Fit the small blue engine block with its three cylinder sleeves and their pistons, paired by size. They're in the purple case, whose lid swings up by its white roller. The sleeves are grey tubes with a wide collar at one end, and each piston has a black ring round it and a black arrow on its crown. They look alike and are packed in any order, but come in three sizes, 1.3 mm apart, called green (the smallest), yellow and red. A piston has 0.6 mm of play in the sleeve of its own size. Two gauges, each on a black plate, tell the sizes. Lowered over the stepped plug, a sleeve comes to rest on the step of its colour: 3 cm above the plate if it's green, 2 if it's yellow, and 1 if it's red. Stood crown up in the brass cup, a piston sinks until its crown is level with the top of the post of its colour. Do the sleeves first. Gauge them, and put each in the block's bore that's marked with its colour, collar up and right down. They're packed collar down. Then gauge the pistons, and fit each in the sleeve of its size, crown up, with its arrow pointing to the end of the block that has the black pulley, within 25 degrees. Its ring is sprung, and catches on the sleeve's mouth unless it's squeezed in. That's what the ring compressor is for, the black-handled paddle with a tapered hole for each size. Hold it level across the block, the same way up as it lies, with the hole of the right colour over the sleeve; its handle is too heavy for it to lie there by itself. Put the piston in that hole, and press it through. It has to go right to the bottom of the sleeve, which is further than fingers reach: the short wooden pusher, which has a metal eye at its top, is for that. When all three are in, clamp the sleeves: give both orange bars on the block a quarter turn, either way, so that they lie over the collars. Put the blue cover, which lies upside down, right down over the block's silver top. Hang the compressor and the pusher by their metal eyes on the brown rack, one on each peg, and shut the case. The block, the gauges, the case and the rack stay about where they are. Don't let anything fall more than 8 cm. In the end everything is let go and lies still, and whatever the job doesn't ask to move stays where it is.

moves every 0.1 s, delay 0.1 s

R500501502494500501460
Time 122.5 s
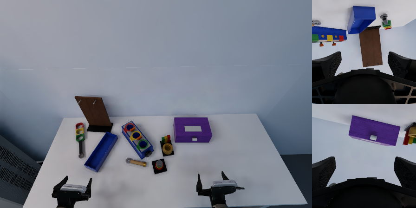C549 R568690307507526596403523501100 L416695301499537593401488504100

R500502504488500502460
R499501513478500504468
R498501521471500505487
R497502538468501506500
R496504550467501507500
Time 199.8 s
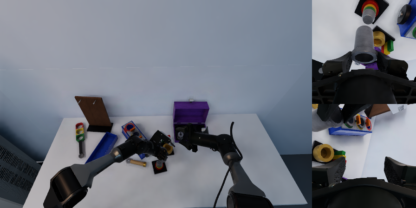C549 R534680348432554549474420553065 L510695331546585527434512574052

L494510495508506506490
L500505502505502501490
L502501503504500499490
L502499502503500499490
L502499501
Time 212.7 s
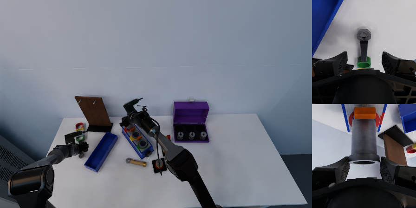C549 R461690390456569557421500439051 L391720350482587545406499465073

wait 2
R500503500
R499506499
R499508499500499500490
R498510500
R497510501
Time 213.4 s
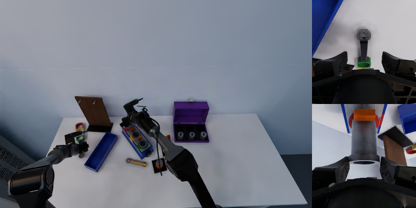C549 R461691389456570556421500439051 L391720350482587545406499465073

R496508503502499502490
R496509503502499502490
R498510501504500503490
R500509498506500505490
R501509497506500505490
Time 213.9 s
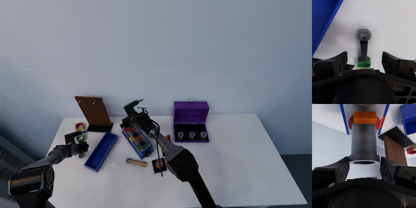C549 R461693390454567559421500438051 L391720350482587545406499465073

R501511497506500505490
R502514497505500505490
R502514497504499504490
R501515498502499502490
R501514499
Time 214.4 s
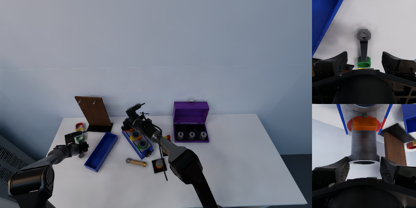C549 R462694388450558564422500438051 L391720350482587545406499465073

R501514499
R501515499
R501517499
R501518499
R501519500
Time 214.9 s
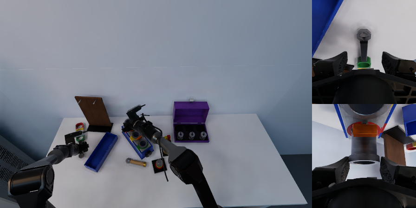C549 R462696388449557564422500437051 L391720350482587545406499465073

R500520500
R500519500
R501520500
R500520500
R500521500
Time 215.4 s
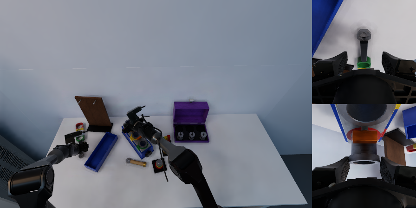C549 R462699388449557564422500437051 L391720350482587545406499465073

R500522500
R500522500
R500522500
R500521500
R500520500
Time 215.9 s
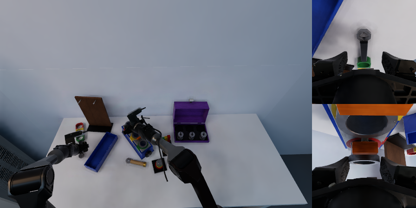C549 R462703388449558564422500437051 L391720350482587545406499465073

R500516500
R501513500
R501512499
R501511500
R501511500
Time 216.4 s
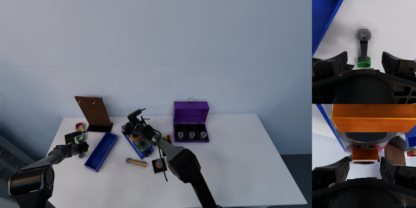C549 R462705388449558564422500437051 L391720350482587545406499465073

R500511500
R501510500
R501507499
R500503499
hold
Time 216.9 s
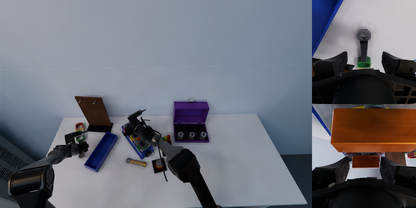C549 R462707388449558564422500438051 L391720350482587545406499465073

hold
hold
R500501500500501500514 L500500500500500500470
R500501500500501500511 L500500500500500500470
R500501500500500500506 L500500500500500500484
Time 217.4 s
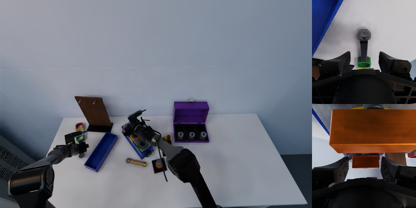C549 R462707388449558564421499438058 L391720350482587545406499465053

hold
hold
hold
hold
R500490500 L500505501
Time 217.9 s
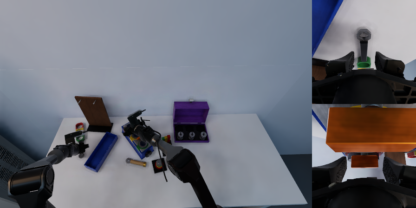C549 R461707388449557564422500438061 L391720350482587545406499465044

R500480501 L500510502
R507473501499503501500 L499514502
R514467502499505501500 L500515502
R539473501495511501500 L500516502
R564483501491517500500 L500516501
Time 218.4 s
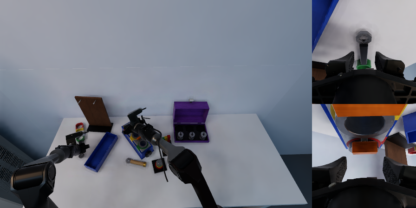C549 R463701388450558565420498440061 L390724351482587546406499465044

R581495499488521499500 L501515500
R587500497488522498500 L501513500
R586502493489521497500 L501509498
R585502491490521497500 L502506498
R584504488491521497500 L502503497
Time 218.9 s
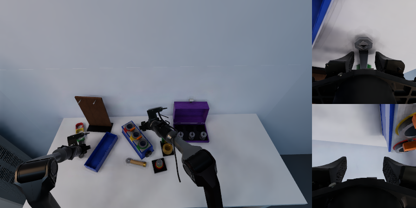C549 R495700388470568567406492466061 L390729352482587546406499465044

R584505486491521496500 L502503497
R583509483491521495500 L502503496
R582513481491521494500 L502503496
R575519480490519494500 L501503497
R568524480490517493500 L501502498
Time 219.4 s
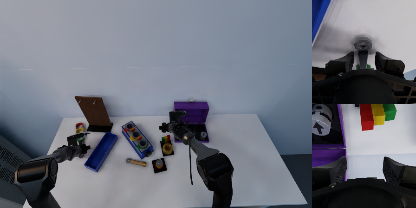C549 R532705382495578562400495498061 L390729352481587546407499464044

R548529487491512494500
R531532493493508495500
R516529499496504497500
R509528500497502498500
R506517501
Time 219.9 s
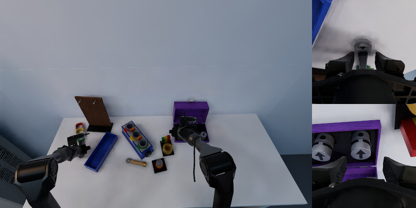C549 R543716379505583556400501508061 L390729352481587545407499464044

R505509501
R505504500
R505503500
R505503500
R505503499
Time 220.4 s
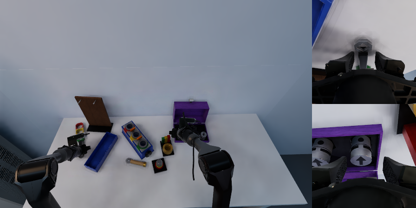C549 R543717379505583556400501508061 L390730352481587545407499464044

R504503499
R503502499
R502501500
hold
hold
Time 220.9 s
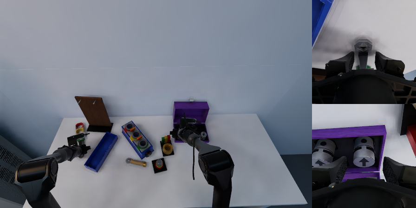C549 R545718379506583556400502509061 L390730352481587545407499464044

hold
hold
R500500500500500500463 L500500500500500500460
R500500500500500500463 L500500500500500500460
R500500500500500500477 L500500500500500500472
R500500500500500500491 L500500500500500500483
